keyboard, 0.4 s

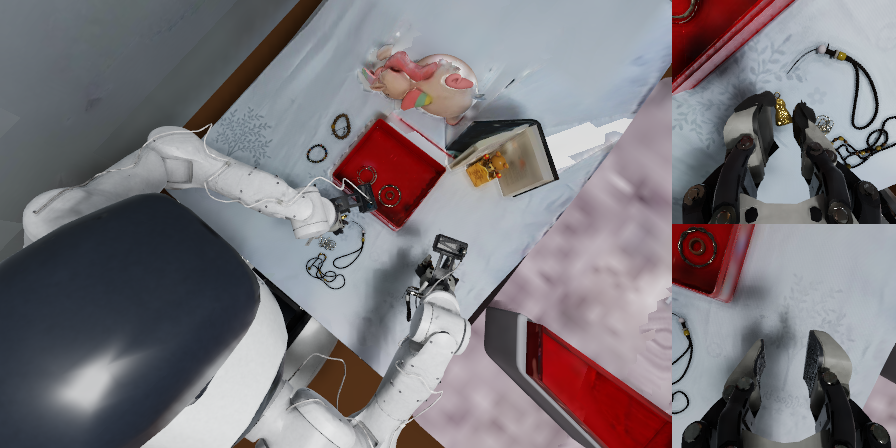R 250 949 28, 20 79 58, 94 0 -33, 36. L 14 1022 148, 33 94 9, 28 0 -96, 14. Camera 1102, 0 99 13, 100 0 0

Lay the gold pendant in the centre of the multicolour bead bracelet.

R> x1 L> a33 r23 w89 q1 x7
